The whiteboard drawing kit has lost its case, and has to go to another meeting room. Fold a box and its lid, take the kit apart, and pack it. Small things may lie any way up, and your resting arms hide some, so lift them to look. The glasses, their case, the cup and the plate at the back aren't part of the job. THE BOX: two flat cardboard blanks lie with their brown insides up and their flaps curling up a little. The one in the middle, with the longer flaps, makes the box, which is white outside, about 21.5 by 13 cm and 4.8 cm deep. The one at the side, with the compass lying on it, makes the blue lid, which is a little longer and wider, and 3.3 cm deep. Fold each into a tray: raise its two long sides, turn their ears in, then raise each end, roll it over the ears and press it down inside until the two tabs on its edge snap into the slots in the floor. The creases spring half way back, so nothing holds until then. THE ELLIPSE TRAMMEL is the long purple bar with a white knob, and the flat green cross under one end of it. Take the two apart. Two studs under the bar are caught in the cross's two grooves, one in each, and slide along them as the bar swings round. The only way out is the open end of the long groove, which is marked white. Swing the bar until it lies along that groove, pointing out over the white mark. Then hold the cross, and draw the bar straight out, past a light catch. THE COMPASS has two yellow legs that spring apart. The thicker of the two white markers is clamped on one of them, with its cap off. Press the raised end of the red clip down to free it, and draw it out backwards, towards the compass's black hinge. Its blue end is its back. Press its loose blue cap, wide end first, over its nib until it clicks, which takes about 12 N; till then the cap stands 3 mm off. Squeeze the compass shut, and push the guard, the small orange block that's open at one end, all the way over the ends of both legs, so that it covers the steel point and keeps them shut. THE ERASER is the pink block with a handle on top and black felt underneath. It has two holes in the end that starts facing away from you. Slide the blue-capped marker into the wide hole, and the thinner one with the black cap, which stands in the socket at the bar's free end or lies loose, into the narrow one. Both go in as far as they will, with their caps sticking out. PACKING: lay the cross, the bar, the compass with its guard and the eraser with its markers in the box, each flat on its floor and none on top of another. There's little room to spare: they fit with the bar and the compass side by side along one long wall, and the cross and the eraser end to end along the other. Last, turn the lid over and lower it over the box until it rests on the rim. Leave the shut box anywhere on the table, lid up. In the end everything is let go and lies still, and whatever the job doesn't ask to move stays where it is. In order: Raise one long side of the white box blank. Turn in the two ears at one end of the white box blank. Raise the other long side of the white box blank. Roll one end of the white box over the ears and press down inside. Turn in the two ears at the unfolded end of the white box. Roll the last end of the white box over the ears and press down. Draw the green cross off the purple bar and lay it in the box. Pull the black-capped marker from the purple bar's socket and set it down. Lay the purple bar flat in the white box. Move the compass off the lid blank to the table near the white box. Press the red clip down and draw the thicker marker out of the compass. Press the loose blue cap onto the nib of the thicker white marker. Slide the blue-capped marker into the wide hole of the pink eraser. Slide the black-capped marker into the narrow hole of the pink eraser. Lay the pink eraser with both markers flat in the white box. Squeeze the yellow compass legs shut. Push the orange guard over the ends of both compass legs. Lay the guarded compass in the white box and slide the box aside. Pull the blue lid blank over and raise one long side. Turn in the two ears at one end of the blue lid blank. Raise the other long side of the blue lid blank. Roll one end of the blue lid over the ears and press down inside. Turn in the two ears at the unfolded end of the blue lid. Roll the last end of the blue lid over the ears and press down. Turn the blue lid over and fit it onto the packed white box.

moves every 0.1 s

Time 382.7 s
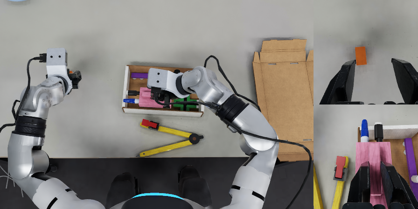C573 R496707321434575503508503600014e552665283 L438714339499581558600499503045e431672272

L489504504500496502500
L491503504501496502500
L492505503500496502500
L492505504500497502500
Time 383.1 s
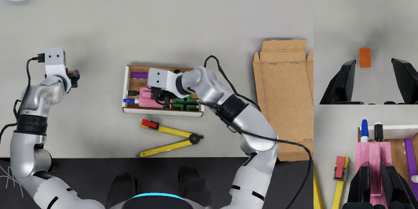C573 R496707321434575503508503600014e552665283 L436716340497581558600499506045e432673273

L492505503500497502500
L493501502
L496498502
L497499500
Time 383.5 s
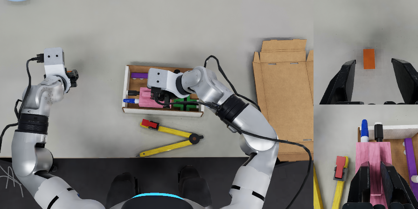C573 R496707321434575503508503600014e552665283 L435717341495581558600500508045e433674274

L497499500
L498499501
L498498501
L497498501
L497498501
L497498501
L497498501
L497498501
L497498501
L498498501
L497498501
L497498501
L497498501
L497498501
L497498501
L498498501
L498498501
L498498501
L498498501
L498498501
L498498501
L498498500
L499498500
R504502502
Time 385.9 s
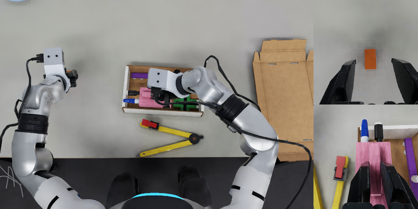C573 R496707321434575503508503600014e552665283 L435717341494581558600501509045e433674274

R507504505
R507512506
R507521505
R502524500
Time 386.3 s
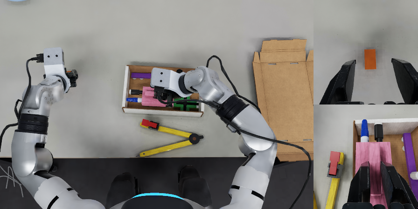C573 R498712322434575503508503600014e552667283 L435717341494581558600501508045e432673274

R499523498
R496520496
R496517497
R498512497
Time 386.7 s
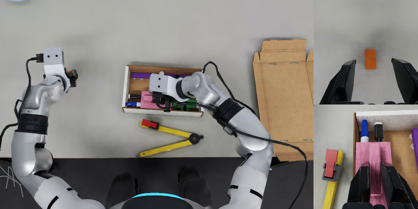C573 R497718321434575503507503600014e551671283 L435716341494581558600501508045e432673274

R500511499
R501511499
R501511499
R501511499
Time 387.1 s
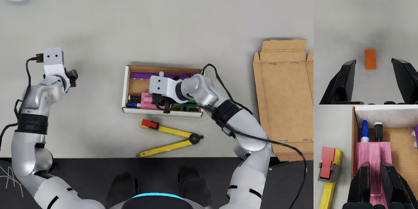C573 R497721321434575503507502600014e550673283 L435716341494581558600501508045e432673274

R501511499
R501511499
R501508499
R501506499
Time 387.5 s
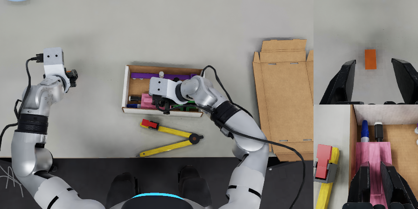C573 R497723321434575503508502600014e550674283 L435716341494581558600501508045e432673274

R501504499
R501504498
R500504498
R500504498
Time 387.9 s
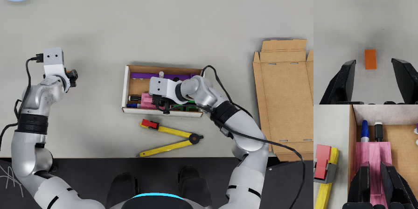C573 R497723322434575504507502600014e550674283 L435716341494581558600501508045e432673274

R501504498
R501503497
R501504497
R501504498
R501504498
R501504498
R501503497
R501504497
R501504498
R501503498
R501503498
R501503498
R501503498
R501503498
R501503498
R501503498
R501503498
R501503498
R501503498
R501503498
R501502499499499500514
R500501499500500500513
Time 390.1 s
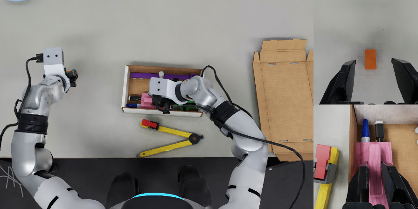C573 R497724321434575503507503600020e550674283 L435716341494581558600501508045e432673274

R500500500500500500510
R499497502
R499491502
R499485502
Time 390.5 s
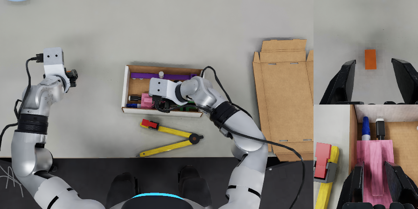C573 R497724321435576503507503600025e550674283 L435716341494581558600501508045e432673274

R499477501
R498472502
R505476489501499498540
R512481476501498494540
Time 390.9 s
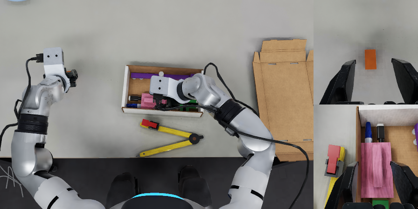C573 R498718320436577502507503600040e552670283 L435716341494581558600501508045e432673274

R512486471502498493540
R510491467501496492524
R513495466501496491511
R514496468501497491500
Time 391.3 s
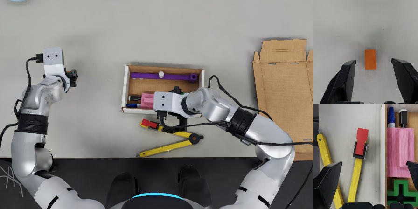C573 R505715307446584501504502600082e561664279 L435716341494581558600501508045e432673274

R510497475501498493500
R508500481501498495500
R507502485501498496500
R506503488501499496500
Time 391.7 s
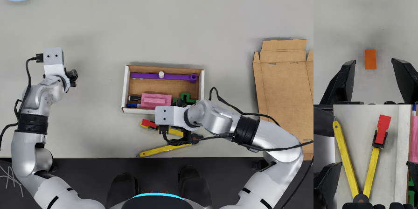C573 R508716300453588500502501600082e563662277 L435716341494581558600501508045e432673274

R505503489501499497500
R505502492501500498500
R504501494501500498500
R503501494
